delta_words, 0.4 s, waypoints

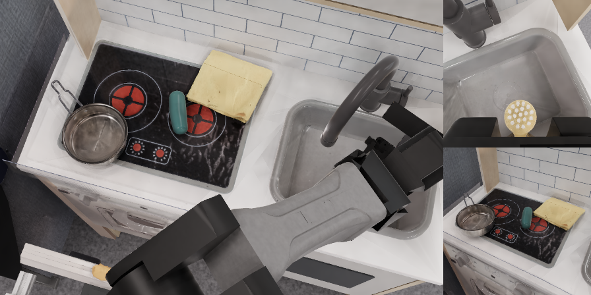R 198 819 199, 25 89 38, 79 3 -61, 16. Camera 841, 0 95 32, 100 0 0

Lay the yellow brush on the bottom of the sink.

R right 34 down 52 away 40 tipaway 5 ccw 3 tipright 7 close 16
